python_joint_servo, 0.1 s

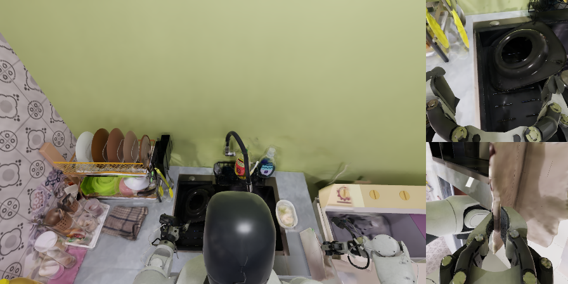R joints -156 -25 158 -95 36 -23 88, 229 -450 114, 18 71 -68, 10 -71 -70, 9. L joints 127 -79 -93 -137 80 -4 -16, 357 241 109, 96 -15 -25, -16 -99 -2, 120. Camera -89 30 1177, 67 3 -74, 3 -100 -2
right.servo_j([-2.718, -0.438, 2.758, -1.656, 0.636, -0.406, 1.530])
right.gripper.move(0.009)
left.servo_j([2.209, -1.371, -1.625, -2.386, 1.393, -0.063, -0.273])
left.gripper.move(0.120)

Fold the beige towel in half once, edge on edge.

right.servo_j([-2.802, -0.345, 2.708, -1.471, 0.747, -0.541, 1.530])
right.gripper.move(0.000)
